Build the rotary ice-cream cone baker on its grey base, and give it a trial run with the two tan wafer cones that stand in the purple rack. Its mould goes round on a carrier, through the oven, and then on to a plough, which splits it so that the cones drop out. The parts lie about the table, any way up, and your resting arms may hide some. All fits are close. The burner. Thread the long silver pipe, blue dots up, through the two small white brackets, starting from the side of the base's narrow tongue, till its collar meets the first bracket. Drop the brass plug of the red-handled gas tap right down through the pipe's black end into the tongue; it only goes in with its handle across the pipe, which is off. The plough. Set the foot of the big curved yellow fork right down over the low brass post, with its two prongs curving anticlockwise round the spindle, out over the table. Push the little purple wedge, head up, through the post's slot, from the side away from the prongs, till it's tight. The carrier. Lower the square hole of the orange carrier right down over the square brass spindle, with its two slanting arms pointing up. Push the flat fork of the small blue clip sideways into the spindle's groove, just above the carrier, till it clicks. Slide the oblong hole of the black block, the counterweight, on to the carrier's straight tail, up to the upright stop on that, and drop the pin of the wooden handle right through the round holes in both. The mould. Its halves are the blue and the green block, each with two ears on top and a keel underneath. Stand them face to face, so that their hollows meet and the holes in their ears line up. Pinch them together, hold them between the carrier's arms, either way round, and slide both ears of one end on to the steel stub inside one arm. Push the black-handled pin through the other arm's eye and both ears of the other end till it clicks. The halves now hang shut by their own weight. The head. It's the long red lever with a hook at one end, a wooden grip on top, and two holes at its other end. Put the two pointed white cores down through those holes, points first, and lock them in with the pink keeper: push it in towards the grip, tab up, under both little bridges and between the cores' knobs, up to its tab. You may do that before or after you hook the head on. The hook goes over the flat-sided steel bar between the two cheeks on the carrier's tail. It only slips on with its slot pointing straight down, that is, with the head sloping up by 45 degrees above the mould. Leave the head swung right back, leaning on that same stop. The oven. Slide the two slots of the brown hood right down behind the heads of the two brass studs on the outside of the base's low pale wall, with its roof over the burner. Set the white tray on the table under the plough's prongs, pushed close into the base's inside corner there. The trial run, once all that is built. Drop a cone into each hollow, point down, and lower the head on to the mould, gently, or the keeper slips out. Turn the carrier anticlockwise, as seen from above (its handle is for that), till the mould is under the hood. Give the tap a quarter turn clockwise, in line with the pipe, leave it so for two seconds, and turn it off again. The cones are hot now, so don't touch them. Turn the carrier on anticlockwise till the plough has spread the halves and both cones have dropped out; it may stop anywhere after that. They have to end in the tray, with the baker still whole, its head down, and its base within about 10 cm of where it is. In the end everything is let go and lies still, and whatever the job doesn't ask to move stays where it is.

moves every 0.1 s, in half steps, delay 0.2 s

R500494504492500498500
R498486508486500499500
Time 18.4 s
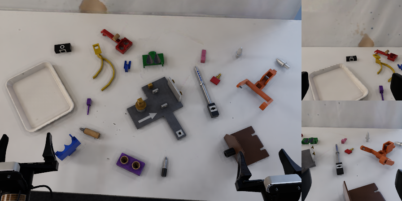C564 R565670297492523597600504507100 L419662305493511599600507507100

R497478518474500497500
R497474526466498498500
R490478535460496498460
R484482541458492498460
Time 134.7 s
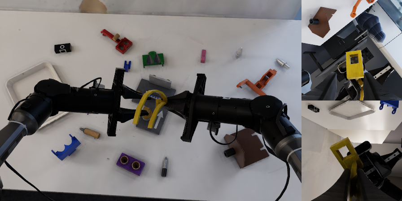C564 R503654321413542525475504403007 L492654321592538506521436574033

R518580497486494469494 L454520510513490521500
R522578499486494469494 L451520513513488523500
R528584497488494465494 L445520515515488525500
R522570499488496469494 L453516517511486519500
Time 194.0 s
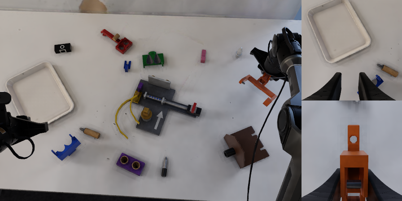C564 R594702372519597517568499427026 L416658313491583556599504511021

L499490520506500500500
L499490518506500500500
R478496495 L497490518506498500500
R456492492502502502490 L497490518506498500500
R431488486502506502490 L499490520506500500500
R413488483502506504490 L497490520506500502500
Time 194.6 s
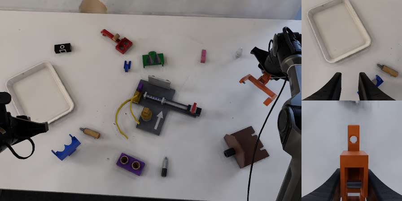C564 R593701372519597517568500426026 L416658313491583556599504511021

R417492482502506502490 L497490520506500502500
R421492478502506502490 L497490518506498500500
R423492474504506502490 L497490518506498500500
R422492472504506502490 L497490520506498500500
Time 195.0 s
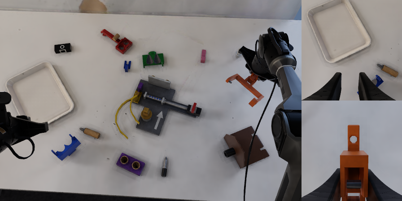C564 R580698369517597518565502424026 L416658313491583556599504511021

R422492470504506502490 L497490520506500500500
R420492468504506502490 L497490518506500500500
R422492466504506502490 L499490518506500500500
R424492460506506502490 L499490520506498500500
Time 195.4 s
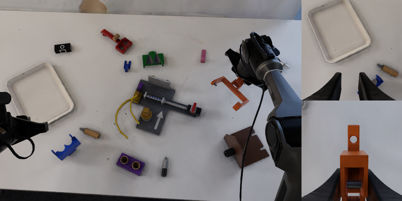C564 R567695364516597519562505422026 L416658313491583556599504510021

R426494458506508502490 L499490520506498500500
R428494456506508502490 L499490520506498500500
R429496452504508504490 L499490520506500500500
R431496448504506504490 L499490520506500500500
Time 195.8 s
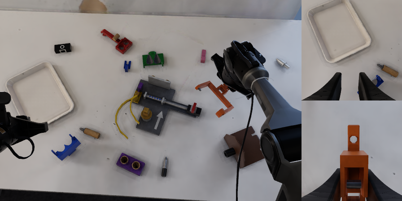C564 R555693357516597520558507419026 L416658313491583556599504511021

R435496447504506504490 L499490520506500500500
R437498443504506502490 L497490518506498502500
R441502439504508502490 L497490518506498500500
R443504437504506502490 L497490520506498500500
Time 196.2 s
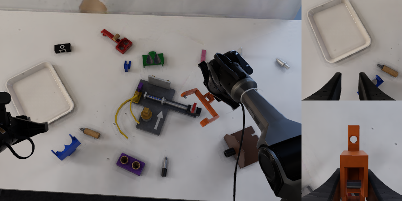C564 R544691348514597521555510417026 L416658313491583556599504511021

R452514432502506502490 L499490520506500500500
R460524428498506500490 L497490518506500502500
R468530428496506498490 L497490518506500502500
R480542429492506494490 L497490518506498502500
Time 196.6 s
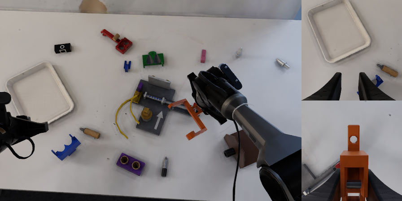C564 R535691336514597521551512415026 L416658313491583556599504511021

R492550428489506491490 L497490520506498500500
R499554434489504489490 L499490520506500500500
R502540454491502490490 L499490518506500500500
R504538466494500492490 L497490518506500502500
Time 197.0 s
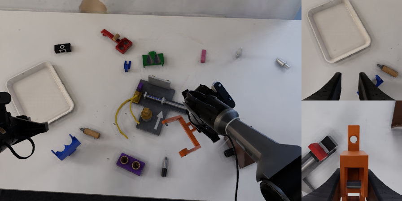C564 R533697324518597515548505412026 L416658313491583556599504511021

R505540472494500494490 L497490520506500500500
R506544470494500492490 L497490520506498500500
R507538476496500492490 L497490518506498500500
R505538484496498494490 L499490520506498500500
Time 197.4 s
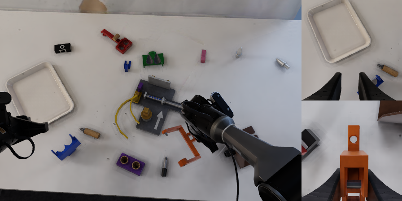C564 R533701320520597513547502412026 L416658313491583556599504510021

R505538490496498494490 L499490520506498500500
R504538492496498494490 L499490520506498500500
R504536492498498494490 L499490520506500500500
R504534492 L499490518506500500500
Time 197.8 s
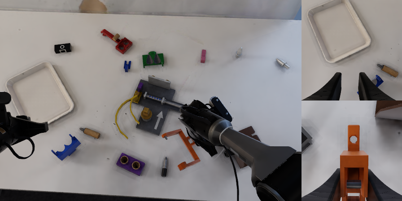C564 R533704319520597512547501412026 L416658313491583556599504511021

R504536492 L497490518506500502500
R506534492 L497490520506500502500
R506530492496498496490 L497490520506498500500
R505524490496498496490 L497490518506498500500
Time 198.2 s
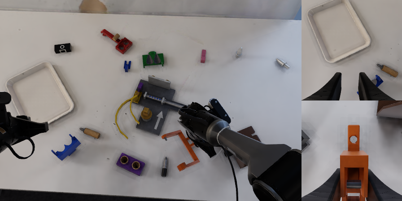C564 R533707319521597513547502412026 L416658313491583556599504511021

R505522490496498496490 L497490518506500500500
R505520490496498496490 L497490518506500502500
R505520490496498494490 L497490520506500502500
R503520490496498494490 L499490520506498500500
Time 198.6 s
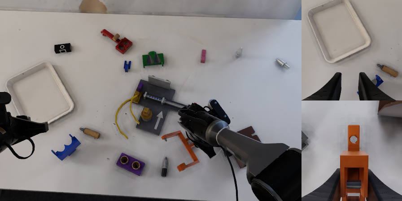C564 R533707319520597513547502412026 L416658313491583556599504510021

R505520490496498496490 L499490520506498500500
R506518492496498496490 L499490520506498500500
R506518492496498496490 L499490520506500500500
R503518490496498496490 L497490520506500500500
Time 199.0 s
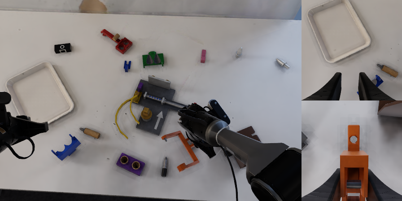C564 R533708319521597513547502412026 L416658313491583556599503511021

R503518490496498496490 L497490518506500502500
R503518490496498496490 L497490520506500502500
R503518490496498496490 L499490520506498500500
R503518490496498496490 L499490518506498500500
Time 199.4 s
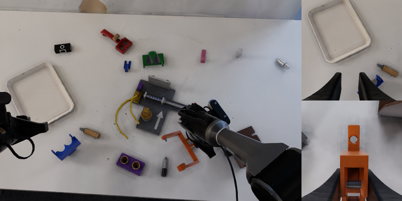C564 R533708319521597513547502412026 L416658313491583556599504511021

R504514492 L499490520506498500500
R504510494 L499490520506500500500
R502504498 L497490520506500502500
L497490518506500502500
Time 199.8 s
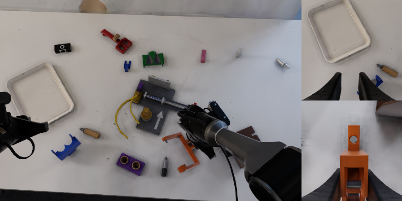C564 R534709318522597511547499412026 L416658313491583556599503511021

L497490518506500502500
R500502498500500498514 L497490520506500500500
R500502498500500498510 L497490520506500500500
R500502500500500498507 L497490518506500502500
L499490520506498500500
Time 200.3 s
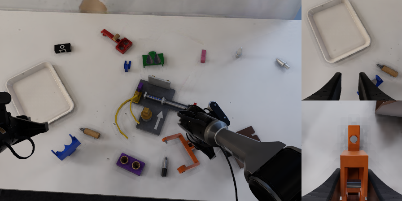C564 R534709318522597511548499412035 L416658313491583556599504510021

L499490520506498500500
L499490520506498500500
R498480496 L499490520506500500500
R492456492 L499490520506500500500
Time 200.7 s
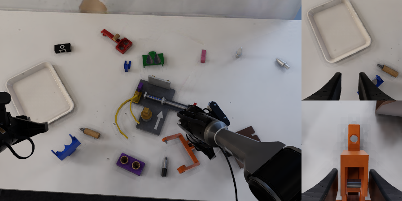C564 R534710318522597511548499412035 L416658313491583556599504511021

R490442493496488498500 L499490518506500500500
R488438493494478500500 L497490518506500502500
R492456492488466501500 L497490520506500502500
R496472492486460501500 L497490520506498500500
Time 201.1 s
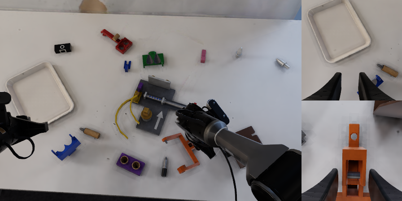C564 R532703317523597511552497415035 L416658313491583556599504511021

R500482494486456503513 L497490518506498500500
R500486496486456503513 L497490518506498500500
R502486498486456503506 L497490520506500502500
R502486498486456503500 L497490520506500502500
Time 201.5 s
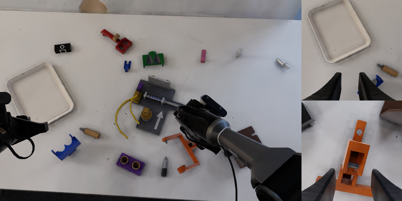C564 R531701316520598508571491430047 L416658313491583556599504511021

R500486500488456505500 L497490518506500500500
R500484502488456507500 L499490520506500500500
R500484502488456507500 L499490520506500502500
R500484502490454507500 L499490520506498500500
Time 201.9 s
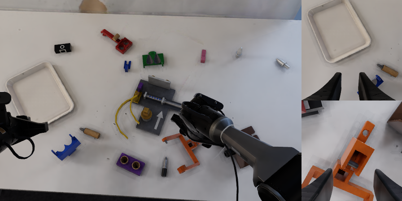C564 R532701316517598505587487452047 L416658313491583556599504510021

R498484500490454507500 L497490518506498500500
R498484500490454507500 L497490520506498500500
R498484502492456508500 L497490520506498500500
R498484502492456508500 L497490518506498502500
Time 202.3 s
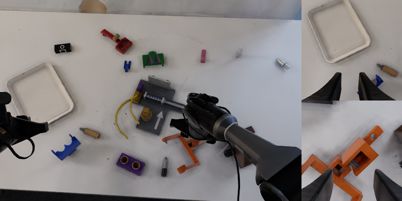C564 R532700316514599503597487477047 L416658313491583556599504510021

R498484502494454508500 L497490518506498500500
R498484502494454508500 L497490520506500500500
R498482504494454508500 L497490520506500500500
R498482504495454510500 L499490518506500502500
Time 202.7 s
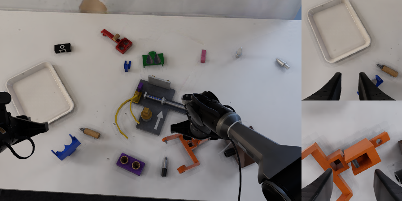C564 R532700316510599501599490504047 L416658313491583556599504511021

R496482504495454510500 L499490520506498500500
R496482502497454510500 L499490520506498500500
R494482502497454510500 L499490520506498500500
R496482504499454512500 L499490520506500500500
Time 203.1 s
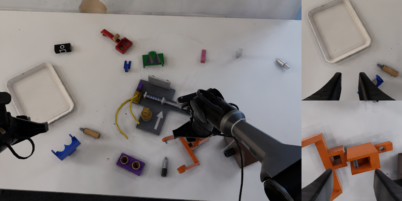C564 R532699316507600499595494531047 L416658313491583556599504511021

R496482504499454512500 L499490518506500500500
R496480506499454512500 L497490518506500500500
R494480506501454512500 L497490520506500502500
R494480506501454512500 L499490520506500500500
